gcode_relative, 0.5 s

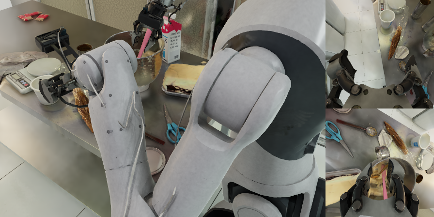R 436 -38 232, 11 57 -81, 90 28 32, 36. L 458 246 247, 82 -12 -56, -14 -99 0, 121. Camera -102 600 677, 43 -62 -65, -82 -57 0

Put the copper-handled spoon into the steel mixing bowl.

T1 G91 G1 X-39.3 Y46.0 Z-33.9 A-9.1 B-6.2 C16.4 S36.5
